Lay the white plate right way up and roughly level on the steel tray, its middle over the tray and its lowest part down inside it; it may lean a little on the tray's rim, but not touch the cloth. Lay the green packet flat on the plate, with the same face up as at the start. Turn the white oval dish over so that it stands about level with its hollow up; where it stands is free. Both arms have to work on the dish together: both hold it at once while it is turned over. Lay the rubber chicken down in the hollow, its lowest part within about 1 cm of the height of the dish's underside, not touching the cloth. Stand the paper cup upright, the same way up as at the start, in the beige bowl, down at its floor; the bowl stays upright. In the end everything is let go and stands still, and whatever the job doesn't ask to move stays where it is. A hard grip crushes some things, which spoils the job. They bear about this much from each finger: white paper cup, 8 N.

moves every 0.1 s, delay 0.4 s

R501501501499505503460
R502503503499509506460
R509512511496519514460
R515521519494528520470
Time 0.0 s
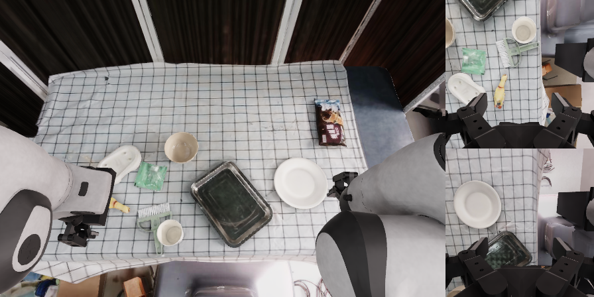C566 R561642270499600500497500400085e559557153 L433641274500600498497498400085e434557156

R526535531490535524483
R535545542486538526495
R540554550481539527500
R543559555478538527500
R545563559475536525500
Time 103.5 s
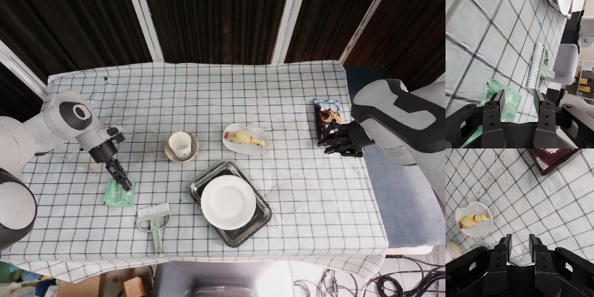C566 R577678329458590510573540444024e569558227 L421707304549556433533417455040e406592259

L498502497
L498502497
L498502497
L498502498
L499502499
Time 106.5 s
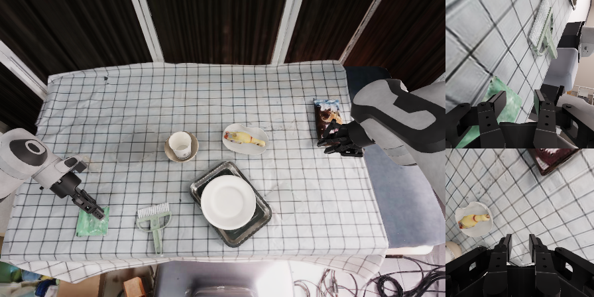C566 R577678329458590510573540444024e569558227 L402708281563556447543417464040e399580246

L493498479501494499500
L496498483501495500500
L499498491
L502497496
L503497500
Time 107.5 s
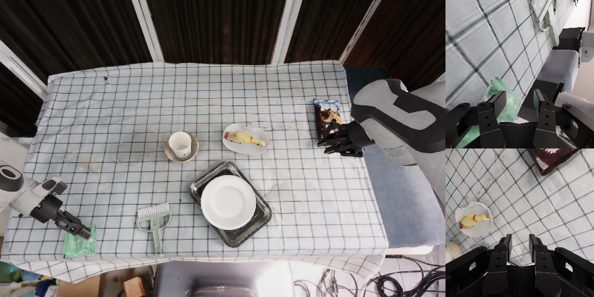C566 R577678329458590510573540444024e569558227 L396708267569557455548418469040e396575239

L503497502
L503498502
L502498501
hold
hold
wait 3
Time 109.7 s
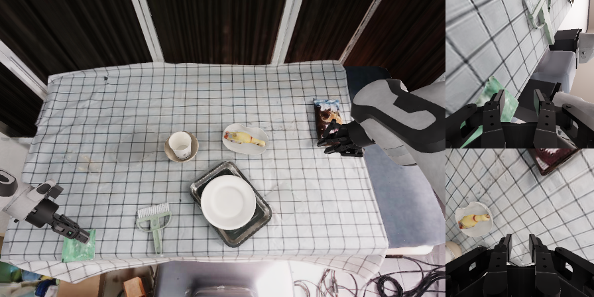C566 R577678329458590510573540444024e569558227 L395705264571557458548418470040e397571235

L464486464502460513500
L467491467502462511500
L472496475501467508500
L475500481501471506500
L480505489500477503500
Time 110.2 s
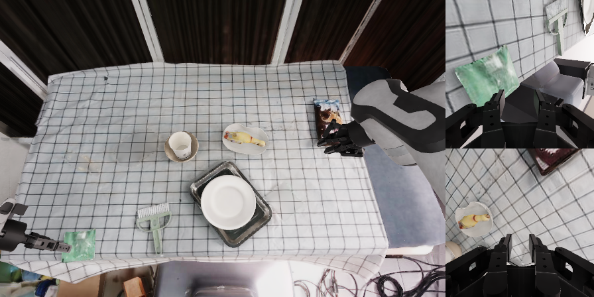C566 R577678329458590510573540444024e569558227 L384699255571569487569428491040e401561221

L482509493500482501500
L482521496501489492500
L481532497503494485500
L487540500505498478500
L491547502506500474500
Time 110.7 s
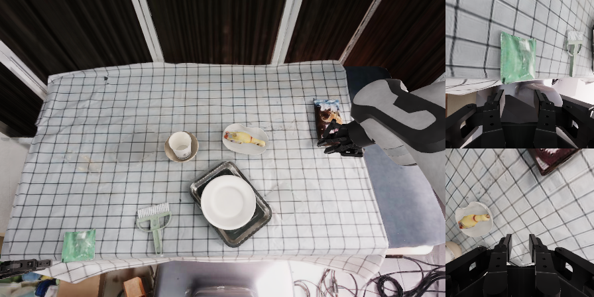C566 R577678329458590510573540444024e569558227 L375699245564575517573434517040e403557211

L502542506505502478500
L511535511504502484500
L516521514502502491500
L518508515502502495500
L513499512501502498500
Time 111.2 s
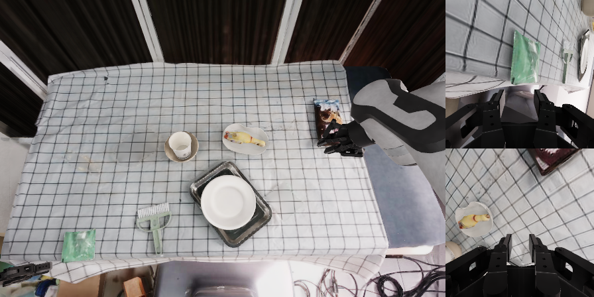C566 R577678329458590510573540444024e569558227 L373706243574562527558421519040e391564214

L509497508
L505497504
L502497503
L500497502
L499497502
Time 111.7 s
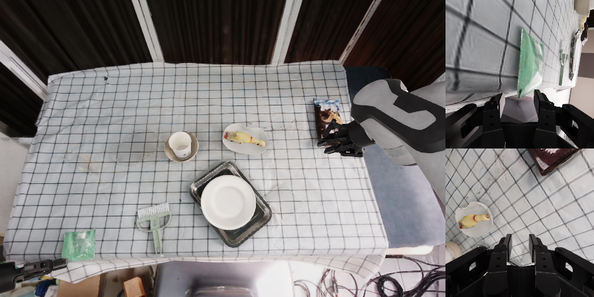C566 R577678329458590510573540444024e569558227 L380714247581552528550415517040e382573219

L499497502
L499498501
hold
hold
hold
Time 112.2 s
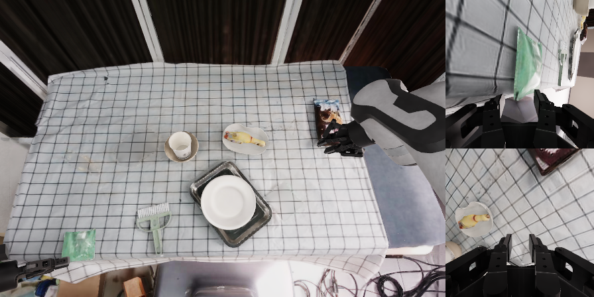C566 R577678329458590510573540444024e569558227 L381714247581552527550415516040e383573220

hold
hold
hold
hold
hold
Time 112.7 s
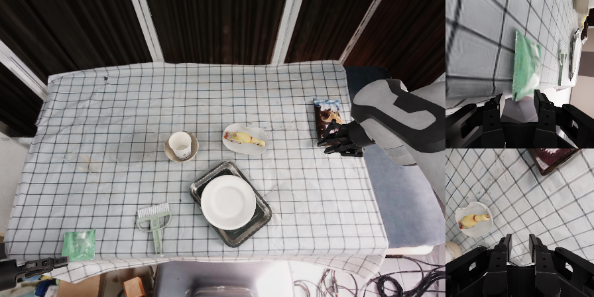C566 R577678329458590510573540444024e569558227 L381713247581553527550415516040e384572220

L504500501
L507500501
L507500501
L505500500
L503500500
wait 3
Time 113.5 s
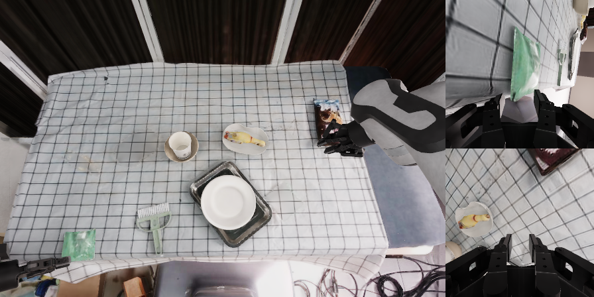C566 R577678329458590510573540444024e569558227 L382714247581552527550415516040e384572220

hold
hold
hold
hold
hold
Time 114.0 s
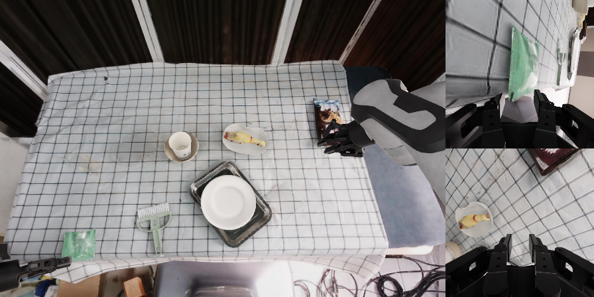C566 R577678329458590510573540444024e569558227 L383713247581552527549415516040e384572220

hold
hold
hold
hold
hold
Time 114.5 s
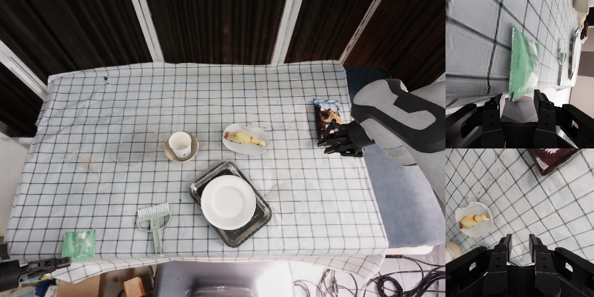C566 R577678329458590510573540444024e569558227 L383713247581553527550415516040e384572220

L499500500500500500460
L499500500500500500460
L499500500500500500461
L499500500500500500476
L499500500500500500490
L499501500500500500491
L499501500500500500491
hold
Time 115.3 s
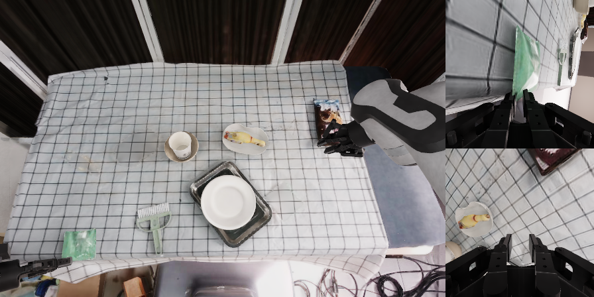C566 R577678329458590510573540444024e569558227 L383713248581553527550415516009e384572220

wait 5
L499492500
L499483500
L500471500
L501460499
L510453500499502499493
L521449500498505499494
L543453505498511499495
L562458511497515500495
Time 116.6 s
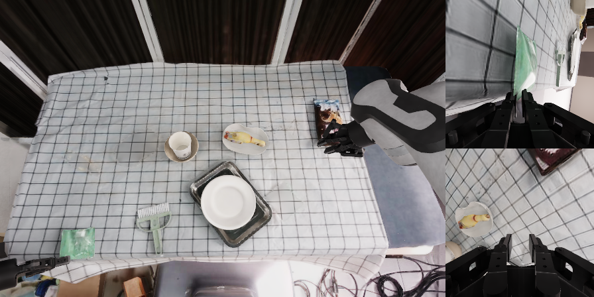C566 R577678329458590510573540444024e569558227 L382711249580553528551415515006e386570219

L579466517497518501495
L587473520496520501496
L588480520496519502496
L585485521497518502496
L583489522498516502496
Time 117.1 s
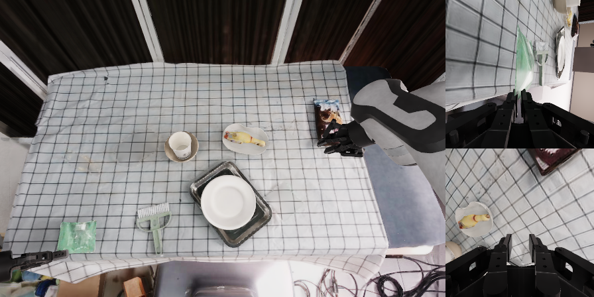C566 R577678329458590510573540444024e569558227 L390697253582552523552415510004e397561216

L581491522498515501496
L580493523498514501496
L579494523498514501496
L579496524498514500496
L579497524498515500496
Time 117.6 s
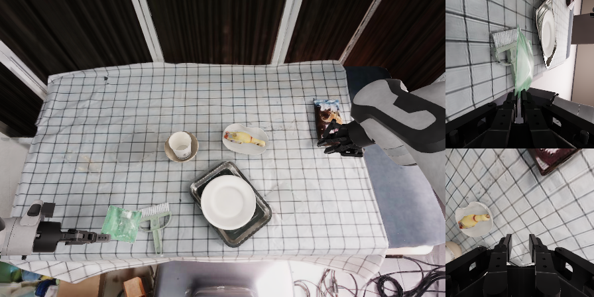C566 R577678329458590510573540444024e569558227 L421691264585553502553415499004e412555217

L578499526498515499496
L577501529498515499496
L576506531498515498496
L576510532497515497496
L570514530497515496496
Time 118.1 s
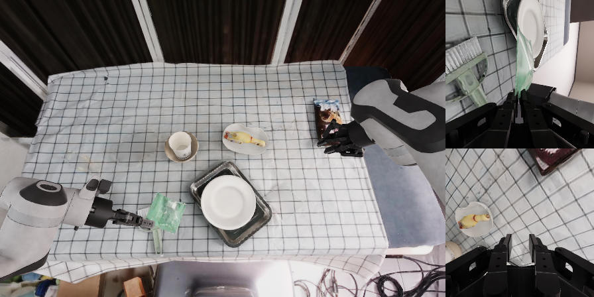C566 R577678329458590510573540444024e569558227 L451690273583554486553416489004e421555222

L565516528496514495496
L553518524496512495496
L544519520496511496496
L529519514496509498496
L519519509496507499496
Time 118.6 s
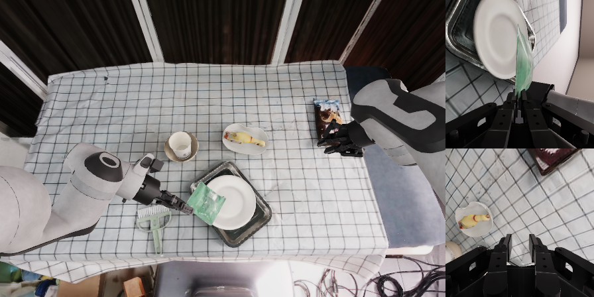C566 R577678329458590510573540444024e569558227 L478690283579554470549416478004e427559231

L509514505497505500496
L504510502497504501496
L501507500498504501496
L500505499498504502496
L500504498498504502496
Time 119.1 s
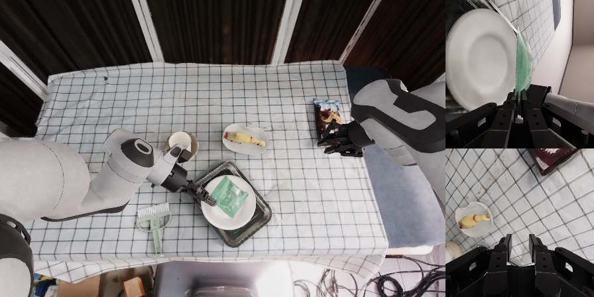C566 R577678329458590510573540444024e569558227 L492694290578549462543413475004e428567243

L500504498498504502496
L501504498498503501496
L502503499
L501502499
hold
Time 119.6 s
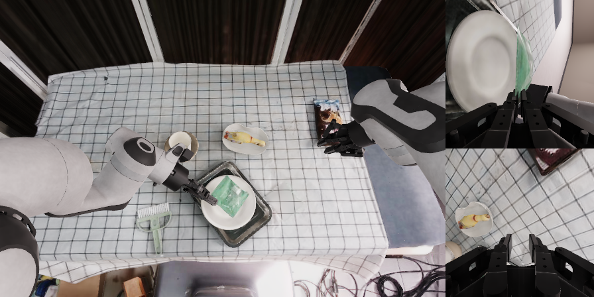C566 R577678329458590510573540444024e569558227 L492696290578550461543413475004e428568245

L499499499
L498497499
L499497499
L499498499
L500498499
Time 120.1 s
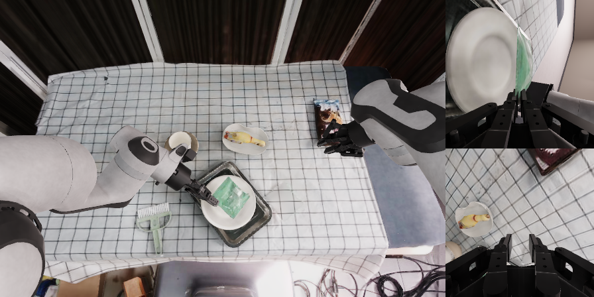C566 R577678329458590510573540444024e569558227 L493697290576550458543413475004e428570247

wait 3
L500505497500497500496
L501510495500494500496
L501511494500493500496
L502514495501492500496
L502515496501491500497
L502516498502492500497
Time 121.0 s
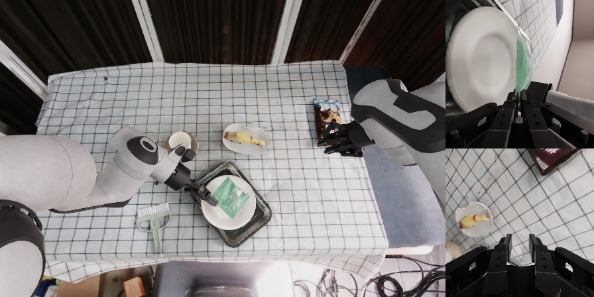C566 R577678329458590510573540444024e569558227 L493697290576549458543413476003e428570247

L502516499502492499497
L502515499502493499497
L503516500502493499497
L502516500502493499497
L502513500502494499497
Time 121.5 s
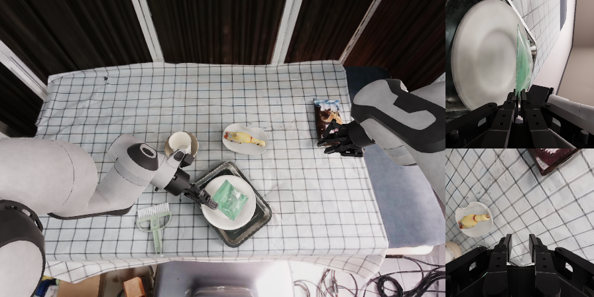C566 R577678329458590510573540444024e569558227 L493700288578549462545413480003e428570247

L502511500502495498497
L502508501502496498497
L502507502502496499497
L501507502502496499497
L501507502502496499497
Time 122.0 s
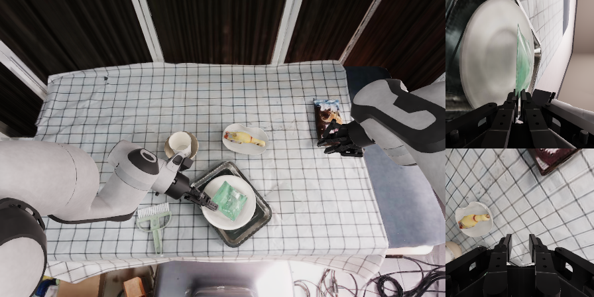C566 R577678329458590510573540444024e569558227 L493703288580550466546413482003e428570248

L501506500502497499497
L501504499
hold
hold
L501498501
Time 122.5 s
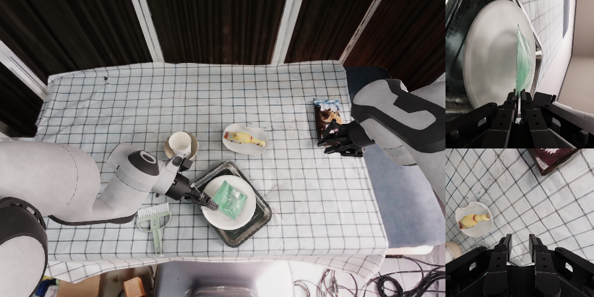C566 R577678329458590510573540444024e569558227 L493705288581550468546413482003e428571248

L501498501
hold
hold
hold
hold
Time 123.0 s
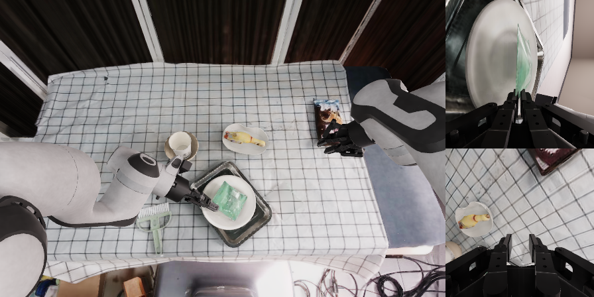C566 R577678329458590510573540444024e569558227 L493705288582549470546413482003e427571249

L500500501500500500519
L500500501500500500519
L500500501500500500519
L500500501500500500507
L500500501
L500500501
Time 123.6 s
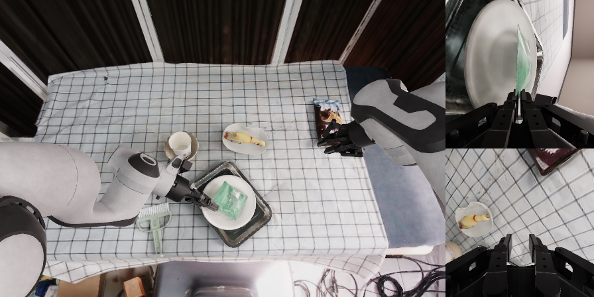C566 R576678329458590510573540444024e569558227 L493705288582549470546413482009e427571248

L500500501
L500500501
L500500501
L500500501
L500500501
L500500500
hold
L492498503
L485496506
L477494509
L471492509
L472483504
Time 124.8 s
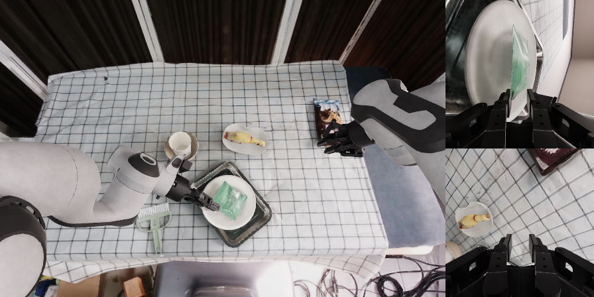C566 R576678329458590510573540444024e569558227 L493705288582549470546413482022e427571248

L475475500499503500500
L474459494499503502500
L471446488499503504500
L465437482500500508500
L460433475501498513500
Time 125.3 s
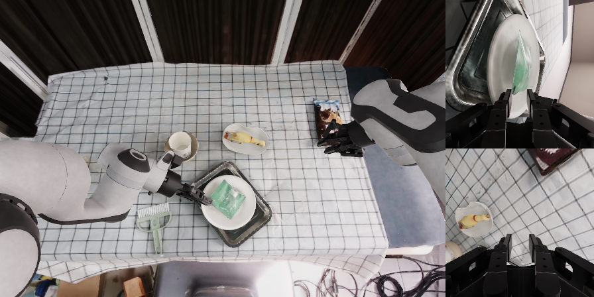C566 R576678329458590510573540444024e569558227 L487704292583549473546413482022e425570247

L459438469502496516500
L462444466502495517500
L467454466502495517500
L472463468501495516500
L478475472501496514500
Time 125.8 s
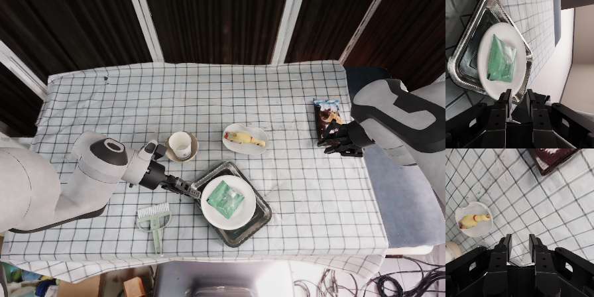C566 R576678329458590510573540444024e569558227 L477687294582552475549415482022e426561235

L483484477500496512500
L487493481499498509500
L490500485499499507500
L492503487498500505500
L493504489498500504500
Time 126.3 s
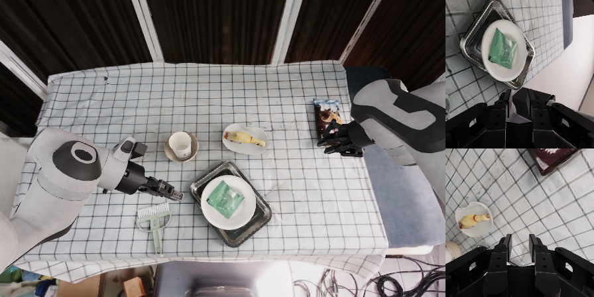C566 R576678329458590510573540444024e569558227 L468671288574565484563424482022e434550211

L493503490498500504500
L493502491498500504500
L494501492499500504500
L496500494
L497498496
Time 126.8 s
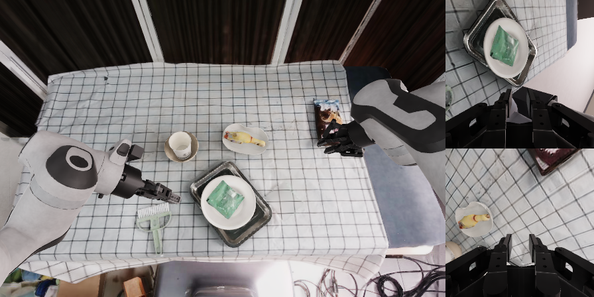C566 R576678329458590510573540444024e569558227 L467670286572568486566427483022e436549205

L499498497
hold
hold
hold
L501501501
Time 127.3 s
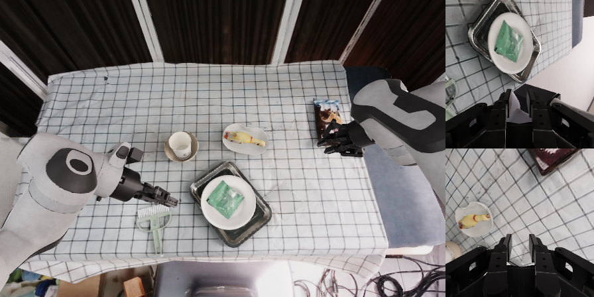C566 R576678329458590510573540444024e569558227 L466671284570570485568429484022e436549203

L501501501
L501501501
L501501501
L501501501
L501501501
L501501501
L501501501
L501501501
L501501501
L501501501
L501501501
L501501501
L501501502
L500501502
L500500502
L500500502
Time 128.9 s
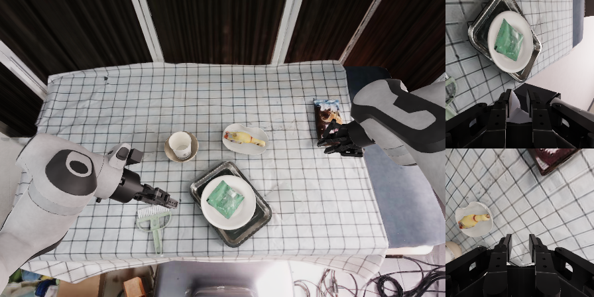C566 R576678329458590510573540444024e569558227 L466671283569570485569429484022e437549203

done
